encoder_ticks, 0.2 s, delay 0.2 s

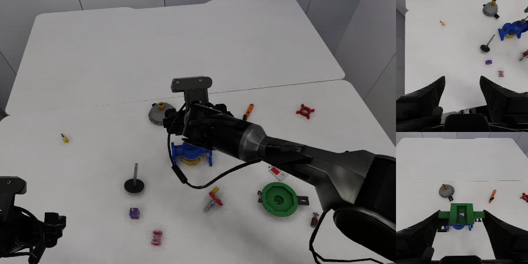R joints 46 122 -100 -43 49 68, 446 6 178, 71 0 -70, 1 -100 1, 84. L joints 11 53 -33 -13 45 26, 221 318 173, 49 -6 -87, -11 -99 0, 72. Camera 14 44 688, 60 -6 -80, -10 -99 0
2574,3432,906,1554,2609,2817,84,2170,2646,1673,1895,2561,2340,72

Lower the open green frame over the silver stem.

2584,3433,906,1562,2606,2806,43,2170,2646,1673,1895,2561,2340,73
